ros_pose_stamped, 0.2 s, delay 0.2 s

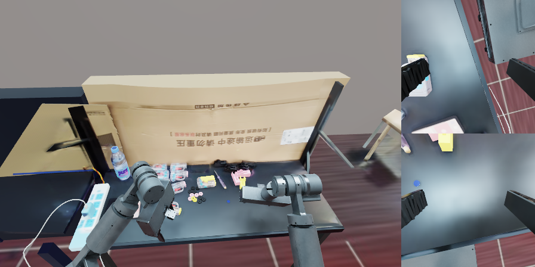R 524 -241 87, 42 -6 -91, -13 -99 0, 96. L 423 124 86, -4 -16 -99, -97 26 0, 96. Base. Camera 57 1 806, 80 0 -61, 0 -100 1
right_pose: {position: {x: 0.5242, y: -0.2412, z: 0.0867}, orientation: {x: 0.974, y: -0.064, z: 0.216, w: 0.017}}
right_gripper: {position: 0.0958}
left_pose: {position: {x: 0.4226, y: 0.1245, z: 0.0860}, orientation: {x: 0.605, y: -0.791, z: 0.053, w: 0.068}}
left_gripper: {position: 0.0960}
base: {forward: 0.0000, left: 0.0000, turn_left: 0.000}

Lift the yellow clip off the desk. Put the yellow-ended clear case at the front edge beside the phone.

right_pose: {position: {x: 0.5243, y: -0.2413, z: 0.0866}, orientation: {x: 0.974, y: -0.064, z: 0.216, w: 0.017}}
left_pose: {position: {x: 0.4224, y: 0.1245, z: 0.0859}, orientation: {x: 0.606, y: -0.791, z: 0.052, w: 0.067}}
base: {forward: 0.0192, left: 0.0054, turn_left: -0.002}
